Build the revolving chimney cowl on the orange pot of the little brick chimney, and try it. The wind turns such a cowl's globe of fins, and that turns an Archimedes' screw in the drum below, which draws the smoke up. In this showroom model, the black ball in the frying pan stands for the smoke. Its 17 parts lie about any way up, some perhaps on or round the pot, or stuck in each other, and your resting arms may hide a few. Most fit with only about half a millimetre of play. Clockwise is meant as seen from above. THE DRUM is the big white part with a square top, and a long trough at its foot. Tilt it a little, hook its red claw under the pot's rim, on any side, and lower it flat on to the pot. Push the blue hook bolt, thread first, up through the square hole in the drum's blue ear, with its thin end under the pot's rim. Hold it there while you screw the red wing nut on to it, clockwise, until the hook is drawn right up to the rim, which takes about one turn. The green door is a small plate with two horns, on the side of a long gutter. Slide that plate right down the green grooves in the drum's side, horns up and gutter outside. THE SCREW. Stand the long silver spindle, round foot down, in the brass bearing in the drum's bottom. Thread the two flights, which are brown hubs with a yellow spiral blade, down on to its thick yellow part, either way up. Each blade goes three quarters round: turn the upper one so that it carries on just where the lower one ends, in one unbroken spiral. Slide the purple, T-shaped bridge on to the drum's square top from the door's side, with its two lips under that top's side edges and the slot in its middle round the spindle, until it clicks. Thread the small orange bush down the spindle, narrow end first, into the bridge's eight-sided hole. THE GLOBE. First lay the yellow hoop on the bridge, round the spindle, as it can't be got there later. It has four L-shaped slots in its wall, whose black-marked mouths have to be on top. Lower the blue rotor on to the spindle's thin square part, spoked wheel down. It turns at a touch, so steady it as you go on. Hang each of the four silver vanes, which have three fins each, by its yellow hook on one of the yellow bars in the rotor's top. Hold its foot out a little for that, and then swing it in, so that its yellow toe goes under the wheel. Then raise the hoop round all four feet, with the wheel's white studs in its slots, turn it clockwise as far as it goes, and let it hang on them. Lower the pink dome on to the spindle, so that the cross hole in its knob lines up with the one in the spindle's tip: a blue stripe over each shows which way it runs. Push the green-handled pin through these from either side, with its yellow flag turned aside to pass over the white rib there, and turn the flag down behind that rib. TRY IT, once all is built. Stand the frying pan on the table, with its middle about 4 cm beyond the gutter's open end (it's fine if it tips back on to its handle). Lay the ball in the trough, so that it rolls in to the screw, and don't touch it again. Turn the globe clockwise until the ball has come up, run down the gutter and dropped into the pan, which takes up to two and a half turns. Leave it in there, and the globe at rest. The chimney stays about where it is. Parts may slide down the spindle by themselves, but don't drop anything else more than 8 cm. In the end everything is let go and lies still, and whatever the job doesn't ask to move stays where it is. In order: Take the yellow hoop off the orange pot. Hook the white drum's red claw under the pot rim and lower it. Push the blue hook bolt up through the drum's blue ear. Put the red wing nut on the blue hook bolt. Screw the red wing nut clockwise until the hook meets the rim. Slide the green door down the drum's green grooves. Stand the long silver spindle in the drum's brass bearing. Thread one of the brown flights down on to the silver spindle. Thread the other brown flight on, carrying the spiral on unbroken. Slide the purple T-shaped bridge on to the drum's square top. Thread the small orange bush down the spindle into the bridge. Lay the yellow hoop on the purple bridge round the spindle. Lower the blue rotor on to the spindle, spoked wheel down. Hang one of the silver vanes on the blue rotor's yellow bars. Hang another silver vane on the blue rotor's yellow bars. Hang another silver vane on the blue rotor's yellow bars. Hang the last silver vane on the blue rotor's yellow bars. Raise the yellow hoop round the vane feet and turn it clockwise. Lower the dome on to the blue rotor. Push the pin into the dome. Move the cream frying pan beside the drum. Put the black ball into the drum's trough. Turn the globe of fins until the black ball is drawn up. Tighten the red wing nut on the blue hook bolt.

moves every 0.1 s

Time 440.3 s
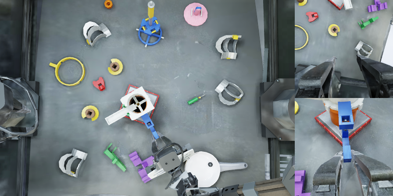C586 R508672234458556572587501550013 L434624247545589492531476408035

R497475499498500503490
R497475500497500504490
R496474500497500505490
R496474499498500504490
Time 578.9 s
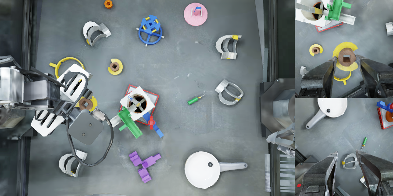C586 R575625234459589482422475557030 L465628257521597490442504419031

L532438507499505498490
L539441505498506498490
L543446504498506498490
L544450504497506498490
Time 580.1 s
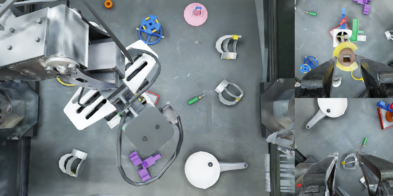C586 R575625234459589482422475557030 L492602259517597481428499431031

L500494503
L500494502
L500494503
L500494503
L500494502
L500494502
L500494502
L500494502
L500494501
L500494501
L500494501
L500494501
L500494501
L500494501
L500494501
L500494501
L500494501
L500495501
L500495501
L500494501
L500494501
L500494501
L500494501
L500496503501501497490
L499498504501502496490
L498502505501502496490
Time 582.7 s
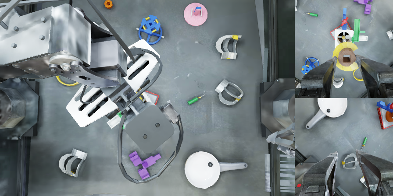C586 R575625234459589482422475557030 L493604260518596481426500432031

L497502505502502496490
L497502502502501497490
L498503500
L498505499
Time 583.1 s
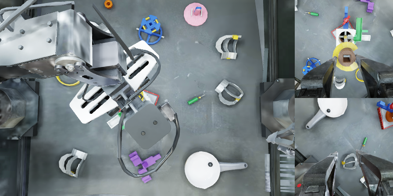C586 R575625234459589482422475557030 L493607261519596482426502433031

L498504498
L499512496500499498490
L500518494500497498490
L501522493500496498490
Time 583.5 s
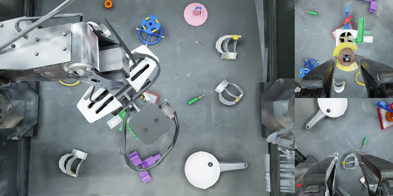C586 R575625234459589482422475557030 L494614261520596482428502431031

L502521493500496498490
L501511493501497498490
L500509494501498498490
L500507494500498498490
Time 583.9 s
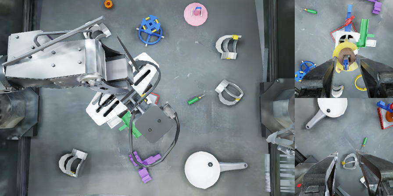C586 R575625234459589482422475557030 L495622260520596483430502428031

L500507494500497498490
L500506494500498498490
L499502493
L499499495
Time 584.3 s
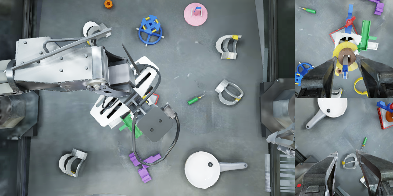C586 R575625234459589482422475557030 L495626259521596483432502427031

L499500496
L499497496
L499498497
L499499496
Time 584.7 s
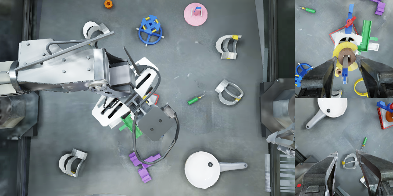C586 R575625234459589482422475557030 L495628259521596483432502427031

L499497496
L499495496
L499494496
L499494496500500498514
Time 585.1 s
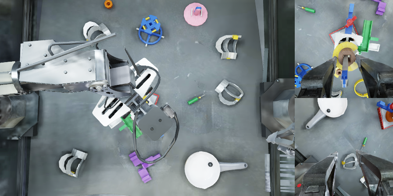C586 R575625234459589482422475557030 L495629259521596483432502427031

L499492496500500498514
L499492496500500498512
L499493496
L499493496
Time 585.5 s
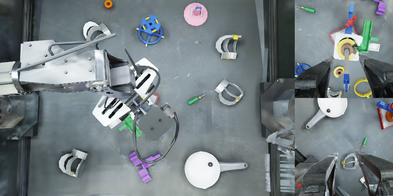C586 R575625234459589482422475557030 L495629259521596483432502426043

L498492496
L498492496
L499493496
L499493496
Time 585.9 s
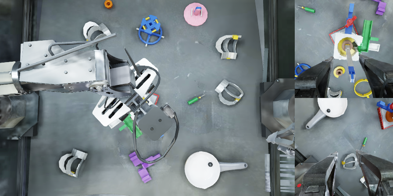C586 R575625234459589482422475557030 L495629259521596483432502426043

L499492496
L498493496
L498493497
L499492496
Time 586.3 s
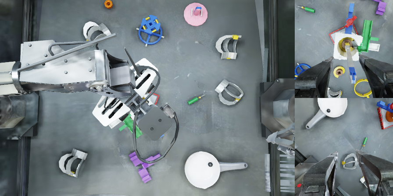C586 R575625234459589482422475557030 L495629259521596483432502426043

L499492496
L499491496
L499492496
L499492496
L499492496
L499492496
L499491496
L499491496
L499493496
L499492496
L499492496
L499491496
L499492496
L499492496
L499492496
L499492497
L499492496
L499491496
L499492496
L499492494500505498500
L500492491500510498500
L499492492500509499500
L500493494500504499500
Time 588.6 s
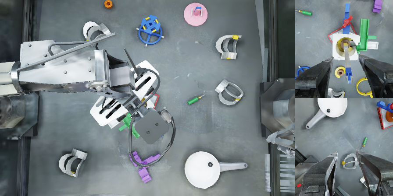C586 R575625234459589482422475557030 L495629258519596481427501432043

L502494495500502498460
L502494496500501498460
L502494495500501498471
L501495496500501499490
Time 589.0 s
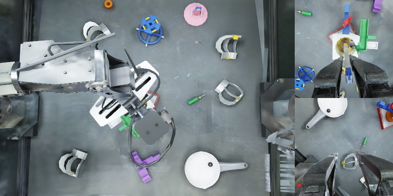C586 R575625234459589482422475557030 L495629258519596481427502432008

L502495495500501498493
L502494496500501498493
L502495496500501498493
L500496498
L499497500
L499497500
L499497499
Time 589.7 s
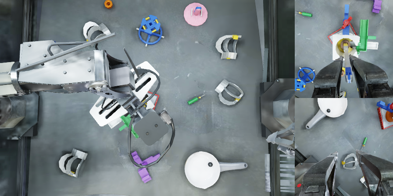C586 R575625234459589482422475557030 L495629258520596481426502433008

L499497500500500499537
L499496500501500499537
L499497500500500500528
L498497499500500500509
